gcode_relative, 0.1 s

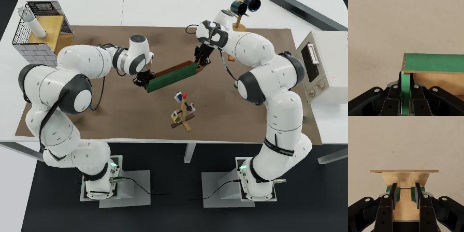R 593 -109 39, -16 33 -93, -90 -43 0, 31. L 447 192 20, -12 1 -99, 45 -89 -6, 10. Camera -203 21 1079, 40 0 -92, 1 -100 0

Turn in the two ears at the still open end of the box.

T1 G91 G1 X-1.2 Y2.4 Z0.2 A0.0 B0.0 C0.0 S29.1
T2 G91 G1 X0.0 Y0.0 Z0.0 A0.0 B0.0 C0.0 S0.0
